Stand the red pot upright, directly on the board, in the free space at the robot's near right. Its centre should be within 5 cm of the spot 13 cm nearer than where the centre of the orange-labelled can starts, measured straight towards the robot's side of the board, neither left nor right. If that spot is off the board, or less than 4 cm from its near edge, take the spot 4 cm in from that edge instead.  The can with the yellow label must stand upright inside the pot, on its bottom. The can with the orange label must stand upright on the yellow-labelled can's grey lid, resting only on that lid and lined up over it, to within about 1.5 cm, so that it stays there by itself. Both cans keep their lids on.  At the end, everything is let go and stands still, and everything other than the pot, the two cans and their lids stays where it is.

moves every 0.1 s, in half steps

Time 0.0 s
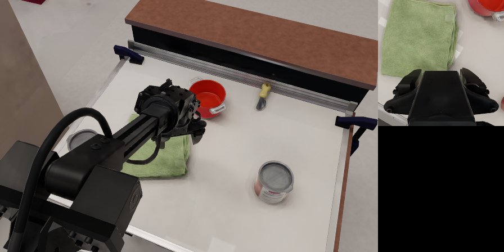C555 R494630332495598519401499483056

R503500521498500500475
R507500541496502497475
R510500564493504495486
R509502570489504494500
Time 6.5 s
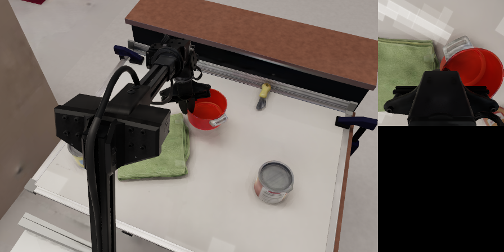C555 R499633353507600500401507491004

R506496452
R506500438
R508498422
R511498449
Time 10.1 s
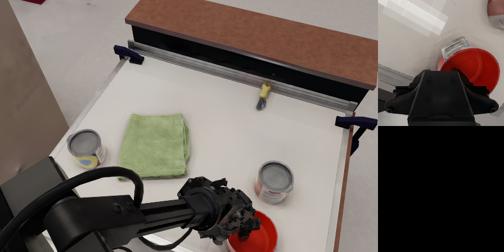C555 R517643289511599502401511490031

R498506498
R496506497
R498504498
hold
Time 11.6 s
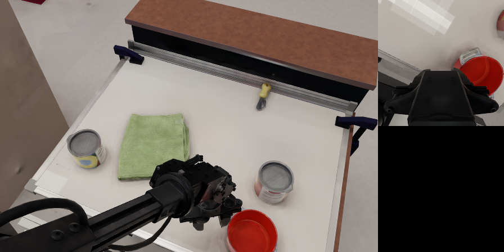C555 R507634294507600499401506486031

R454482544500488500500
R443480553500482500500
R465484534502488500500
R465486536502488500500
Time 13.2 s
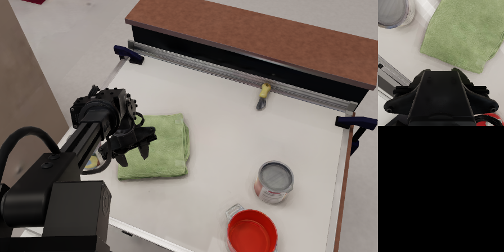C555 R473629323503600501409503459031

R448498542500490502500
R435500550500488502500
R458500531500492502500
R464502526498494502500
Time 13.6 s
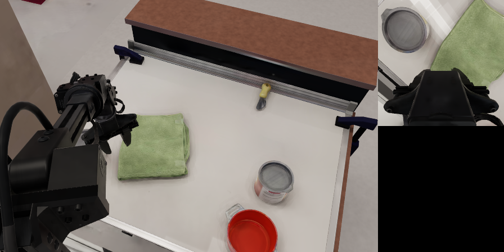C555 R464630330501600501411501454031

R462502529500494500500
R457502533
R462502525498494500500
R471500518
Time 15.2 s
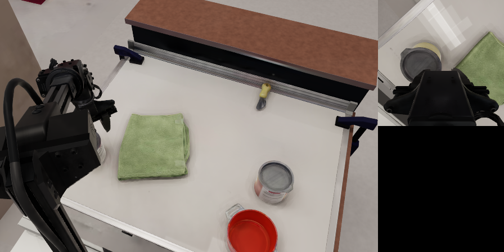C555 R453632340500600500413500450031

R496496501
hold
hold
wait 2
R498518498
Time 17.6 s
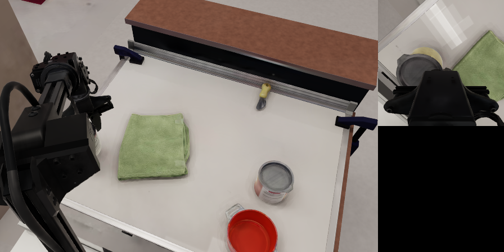C555 R452628339500600499413499450008

R502494502
R502494502
R502494502
R502494502
R502496502
R502496500
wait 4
R520494488500502500494
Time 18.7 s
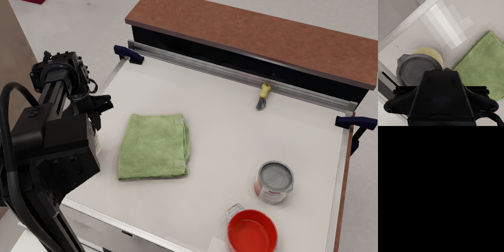C555 R452627339499600500413499450008

R540488475500504500494
R553484465500510500494
R566490456498514500494
R562492458498514500494
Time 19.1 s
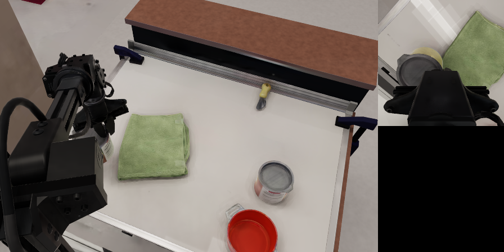C555 R462624333499600501409500458008

R562494460500518500494
R562494458500520500494
R564494456498522500494
R566496456500522500494
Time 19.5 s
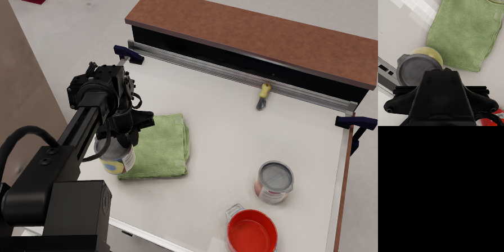C555 R474622326499600501404500472008

R564496456500522500494
R565496454498524500494
R565498454498524502494
R565500454500526502494
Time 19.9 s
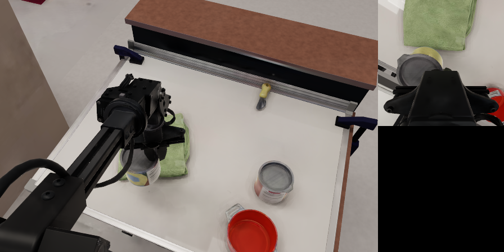C555 R487620318499600501401500489008

R562500456498526500494
R560500455498524500494
R563502454498524502494
R561502453498524502494
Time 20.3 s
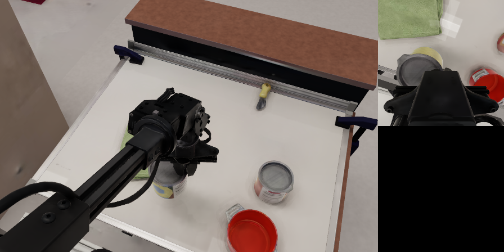C555 R499620310500600501400500506008

R560504455498524502494
R561506453498524502494
R563506454498526502494
R563506454500524502494
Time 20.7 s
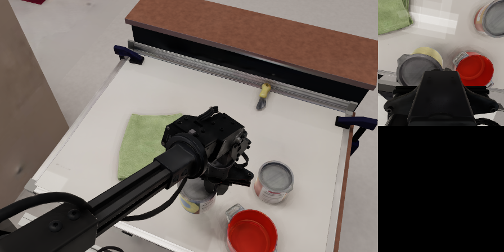C555 R510619302500600501402500522008

R560508455500522502494
R562510456498524502494
R540508475498514502494
R537510477500508502494
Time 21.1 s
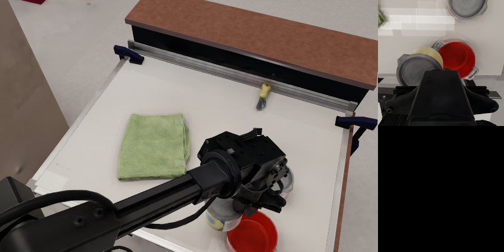C555 R521620294499600500407499536008

R540510475500508500494
R542510471500512500494
R535510476500508502494
R528510484
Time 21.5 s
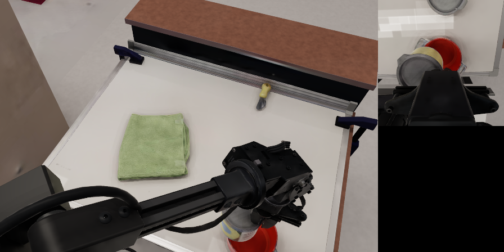C555 R527621289498600500409498542008

R522510487500502500494
R517510490
R517510492
R517510492
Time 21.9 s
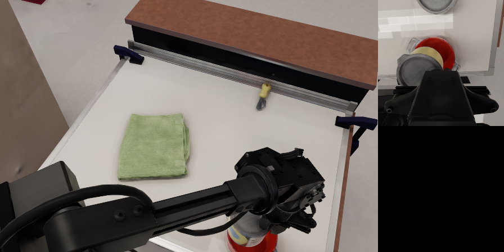C555 R530622288498600500410498543008

R515508492500500500494
R515508490
R515508492
R510508497
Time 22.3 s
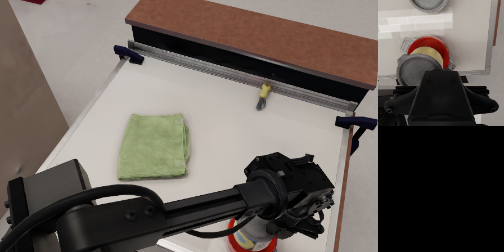C555 R532623286498600500410498544008

R504506499
R502504500
R504506501
R502504500
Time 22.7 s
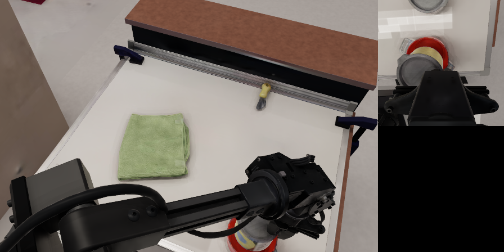C555 R533623286498600500410498544008

R502504498
hold
hold
hold
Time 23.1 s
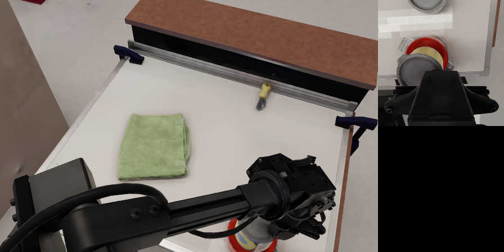C555 R533623286498600500410498543008

hold
R496520503
R491538507
R489548505
R490546501
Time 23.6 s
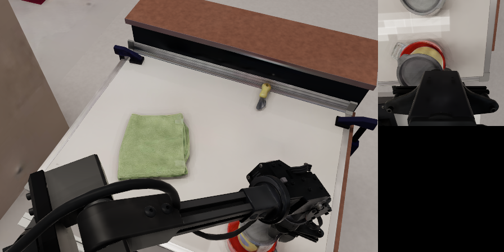C555 R534629286501600501410501544008

R492536499
R492528499
R492522501
R492520501
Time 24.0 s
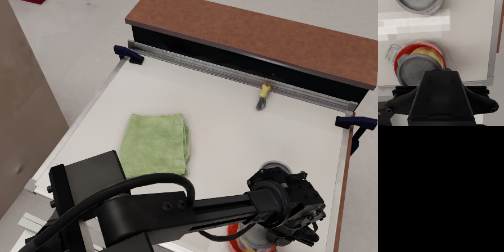C555 R534634286501600501410501544008

R494520501
R494518501
R492514501
R492512501
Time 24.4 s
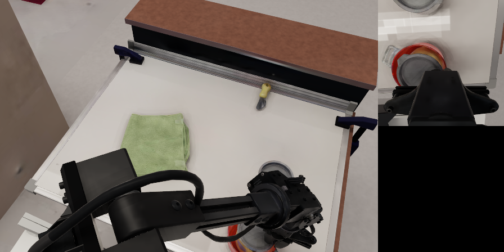C555 R534636286501600501410501544008

R494514501
R494510501500502502514
R492508501499502504511
R492504501500502502507
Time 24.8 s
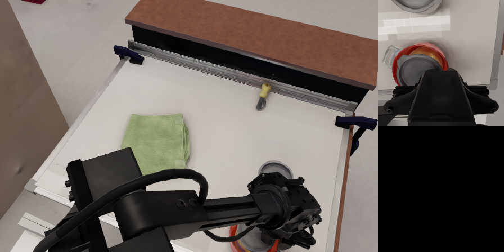C555 R534638286501600501410500544018

R494504501
R492504501
R492502501
R494502501
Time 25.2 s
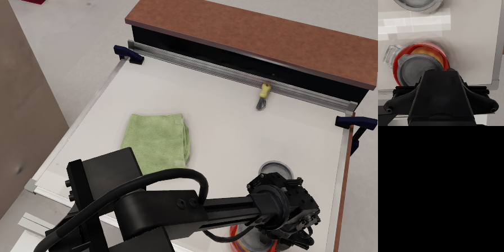C555 R534638286500600500410500544018

hold
hold
hold
R500476500
R500452502
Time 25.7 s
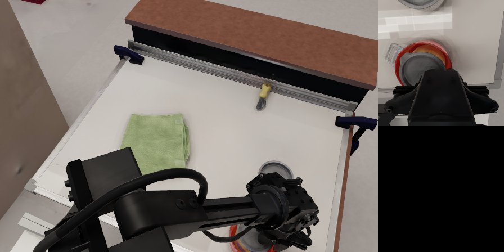C555 R532637286497600500410498544017

R502450518500498500514
R509454536503498496514
R507468555501494496508
R507476570501492496500
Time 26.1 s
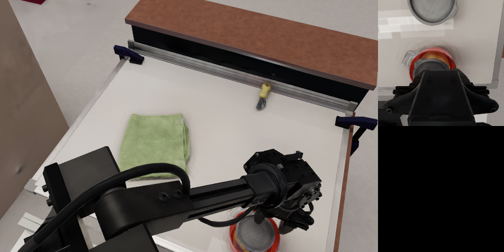C555 R533630293499600500409499542031

R506480575501488496500
R506494573498490498500
R504502565498492500500
R503506555498492500500
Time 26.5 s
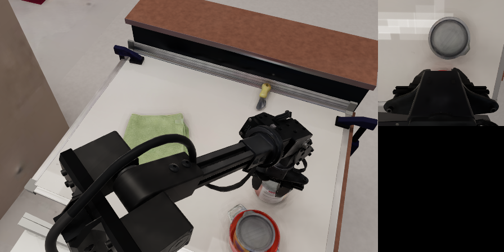C555 R533628307500600501407499537031

R504502543
R504502533
R505504525
R503506521498498500500
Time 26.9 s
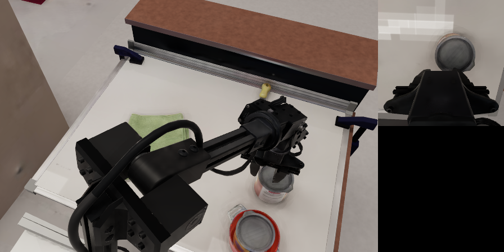C555 R534629314500600501407499536031

R504506517
R504506515
R504506513
R506504515498498498500
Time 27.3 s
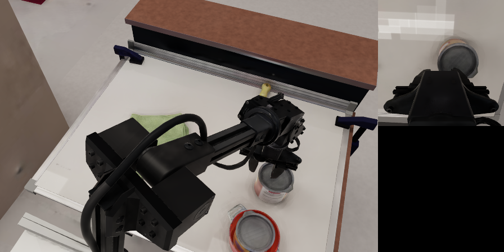C555 R534631316499600500406499535031

R506504515
R505502511
R503500504
R504498503
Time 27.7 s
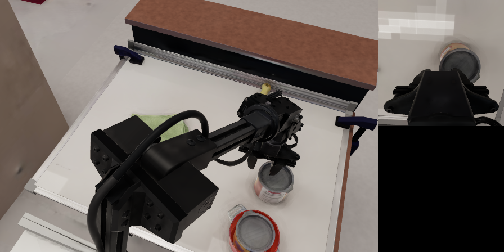C555 R533632318499600500406499534031

R504498501
R504498501
R504498501
R504498501
R504498501
hold
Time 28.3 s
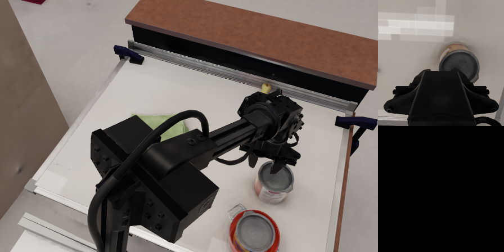C555 R534631318500600501406499535031

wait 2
R498518498
R493536493
R493540493
R493534493
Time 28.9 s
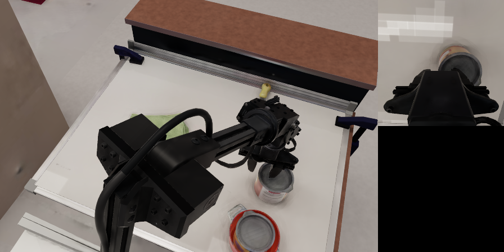C555 R534636318501600501406500535031

R496524497
R494518497
R496512497500500502470
R496506497500500502470
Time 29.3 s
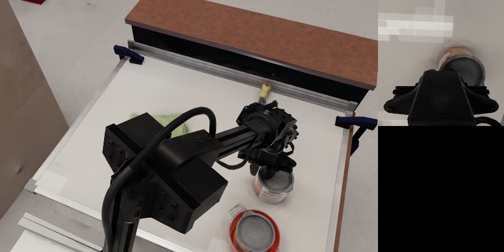C555 R534638318501600501406500535013

R496504497500500500483
R496504497500500500494
R496504497500498500494
R496502497500500502494
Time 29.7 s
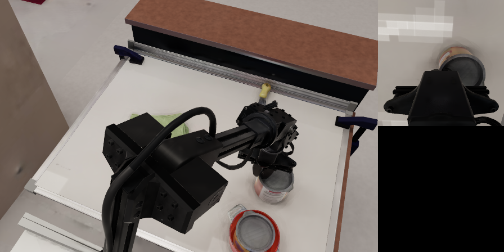C555 R534638318501600501406500535008

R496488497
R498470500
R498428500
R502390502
